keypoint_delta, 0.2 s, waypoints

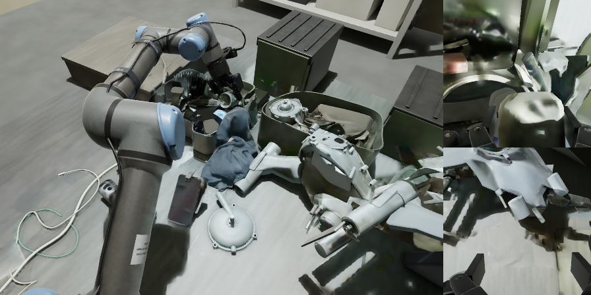R 455 410 -40, 27 88 38, 82 0 -57, 88. L 47 711 857, 41 88 -22, 78 -47 -42, 66. Camera 822, 1 76 65, 100 -1 0

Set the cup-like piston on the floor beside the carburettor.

L504486502468518516531480482
